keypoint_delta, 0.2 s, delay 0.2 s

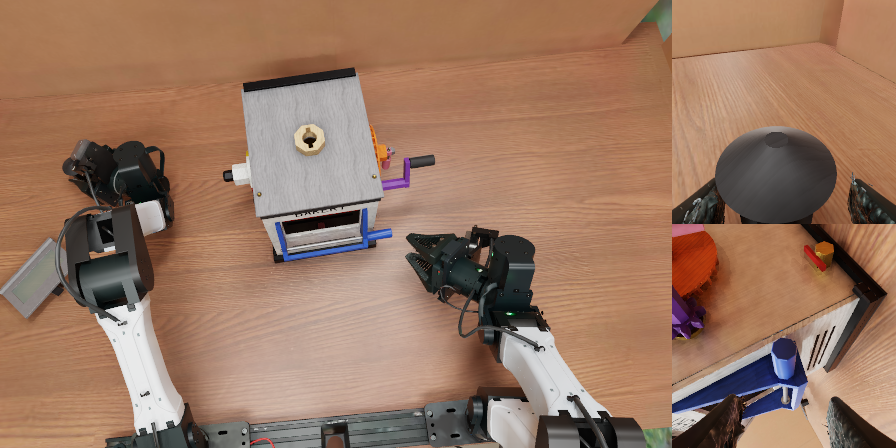R 126 819 247, -74 38 56, 7 86 -50, 36. L -525 904 443, -93 18 32, 33 -2 95, 59. Camera 947, -1 94 34, 100 1 0

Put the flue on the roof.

R500500500501504498500496502 L500500500481501444519499555
